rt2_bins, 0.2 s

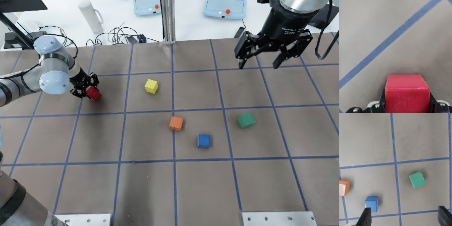R 517 -245 341, 0 -2 -100, -6 -100 2, 87. L 654 410 30, -1 0 -100, 78 -63 0, 50. Camera 223 -13 694, 41 4 -91, -2 -100 -5

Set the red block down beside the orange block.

0 128 128 128 128 128 128 0 129 129 136 128 128 128 228
